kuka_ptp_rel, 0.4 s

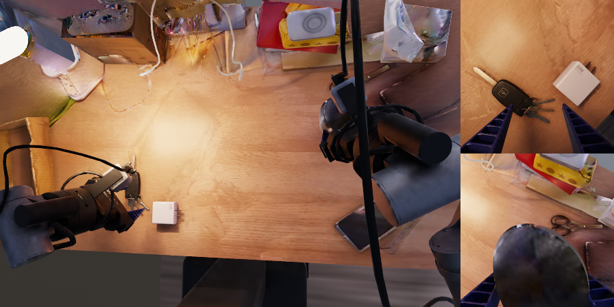R joints -17 -56 6 -112 -60 76 -94, 409 -294 150, 42 25 -87, 51 -86 0, 78. L joints -26 66 -51 -128 51 64 73, 245 169 58, 13 -28 -95, -74 -67 10, 67. Camera 302 -195 849, 6 17 -98, 2 -99 -17

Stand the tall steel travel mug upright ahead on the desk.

R: PTP_REL {A1 -2.03, A2 2.44, A3 4.00, A4 -5.18, A5 2.54, A6 2.46, A7 3.33}
R: GRIP(62.2)
L: PTP_REL {A1 0.08, A2 -0.29, A3 1.49, A4 0.72, A5 1.10, A6 1.64, A7 -4.96}
L: GRIP(68.1)
